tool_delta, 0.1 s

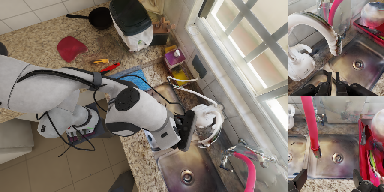R 185 584 -290, 45 87 21, 39 2 -92, 88. L 169 603 15, 61 75 -24, -37 0 -93, 9. Camera 978, 0 95 30, 100 0 0

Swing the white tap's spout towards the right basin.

L543507533503502496501
